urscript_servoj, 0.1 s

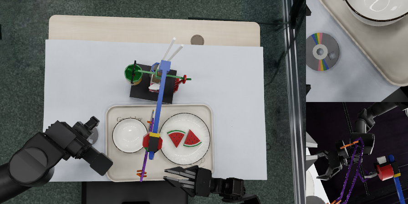R joints 24 -29 34 -71 -42 -51 67, 126 -93 153, 27 95 18, 94 -21 -28, 13. L joints -18 52 -70 -115 -49 24 -69, 232 175 52, -2 -2 -100, -77 63 0, 99. Camera 298 16 867, 6 -8 -100, 1 -100 8
servoj([0.4256, -0.5128, 0.5860, -1.2433, -0.7396, -0.8902, 1.1778]) # right
rq_move(223) # right
servoj([-0.3149, 0.9133, -1.2269, -2.0094, -0.8573, 0.4140, -1.2062]) # left
rq_move(17) # left

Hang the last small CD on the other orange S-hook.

rq_move(222) # right
servoj([-0.3181, 0.9153, -1.2510, -2.0161, -0.9044, 0.4173, -1.2177]) # left
